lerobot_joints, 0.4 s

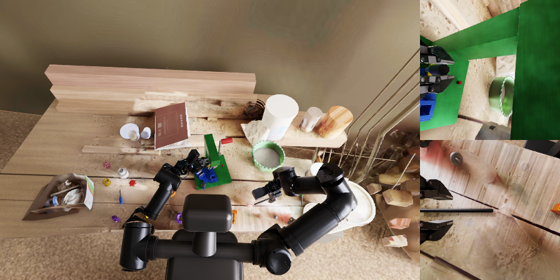R joints 56 -128 -12 -118 -21 17 32, 343 -347 51, 0 0 -100, 92 40 0, 35. L joints -16 16 -25 -100 3 39 -38, 526 13 100, 50 -74 -46, -84 -55 -3, 19. Camera -110 -7 1276, 56 0 -83, 4 -100 2
{"right_j1.pos": 56.1, "right_j2.pos": -127.9, "right_j3.pos": -11.6, "right_j4.pos": -117.9, "right_j5.pos": -20.8, "right_j6.pos": 16.7, "right_j7.pos": 31.5, "right_grip.pos": 33, "left_j1.pos": -16.3, "left_j2.pos": 16.3, "left_j3.pos": -25.0, "left_j4.pos": -99.9, "left_j5.pos": 2.9, "left_j6.pos": 39.0, "left_j7.pos": -37.9, "left_grip.pos": 18}

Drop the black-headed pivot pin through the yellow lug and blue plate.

{"right_j1.pos": 56.1, "right_j2.pos": -127.9, "right_j3.pos": -11.6, "right_j4.pos": -117.9, "right_j5.pos": -20.8, "right_j6.pos": 16.7, "right_j7.pos": 31.5, "right_grip.pos": 32, "left_j1.pos": -16.9, "left_j2.pos": 16.5, "left_j3.pos": -26.8, "left_j4.pos": -99.6, "left_j5.pos": 7.2, "left_j6.pos": 38.9, "left_j7.pos": -33.5, "left_grip.pos": 4}
